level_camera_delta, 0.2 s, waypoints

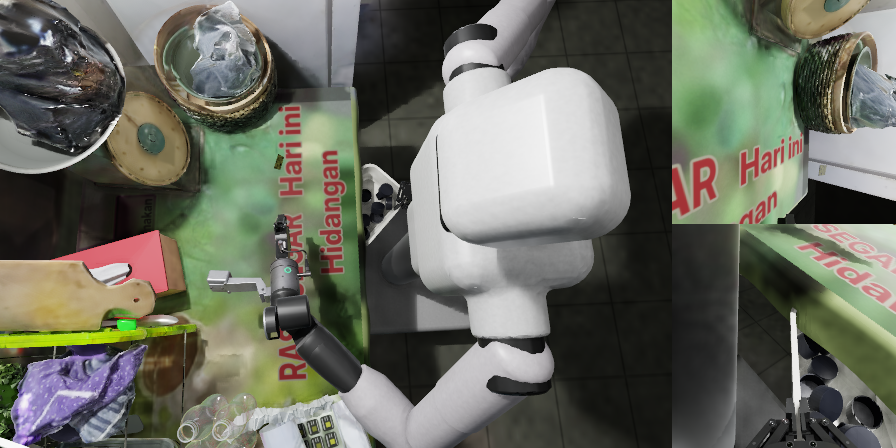R 173 1084 271, -65 48 -59, -74 -20 65, 3. L -123 894 199, -11 53 84, -7 -85 53, 0. Camera 1041, 0 98 21, 100 0 0

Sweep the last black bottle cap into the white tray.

R513502511501513499497 L500500500500500500500
